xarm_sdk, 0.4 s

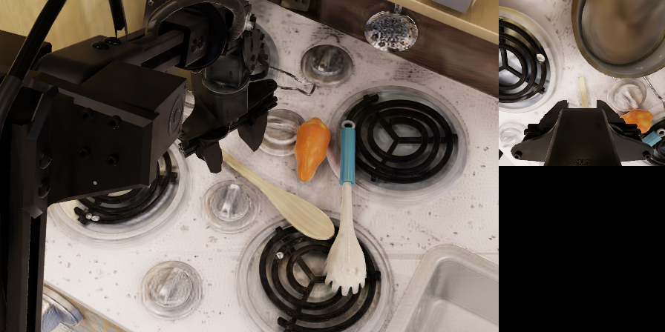R 353 69 36, -3 -2 -100, 91 -41 -2, 35. Camera 15 -145 632, 47 27 -84, 50 -87 0
arm.set_servo_cartesian([352.6, 69.0, 36.4, -179.0, 1.4, 65.7])
arm.set_gripper_position(534)

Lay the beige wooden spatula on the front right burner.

arm.set_servo_cartesian([355.7, 70.1, 31.3, -179.3, 1.1, 65.6])
arm.set_gripper_position(531)
